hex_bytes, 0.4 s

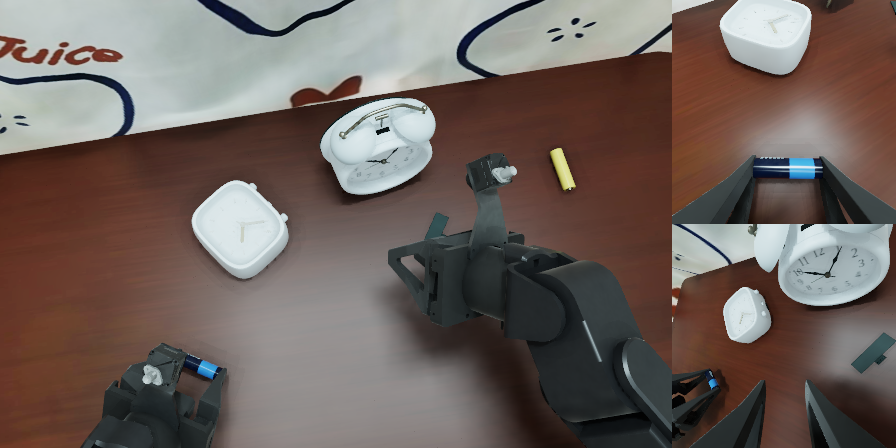R 72 629 163, -61 68 40, 79 53 31, 31. L -140 710 65, 28 66 70, 92 1 -38, 47. Camera 739, 0 96 30, 100 0 0

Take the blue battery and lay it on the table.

7E29118514F69C57F29F17A47D782B800804800F81
